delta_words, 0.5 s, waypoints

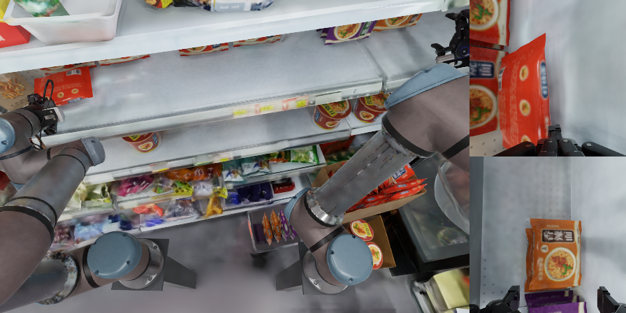R 657 542 762, -18 24 95, 4 97 -24, 88. L -605 653 541, -22 62 76, 17 79 -59, 0. Camera 678, -1 87 48, 100 2 0

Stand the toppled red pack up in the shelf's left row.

R right 0 L left 12 away 11 cw 2 close 1
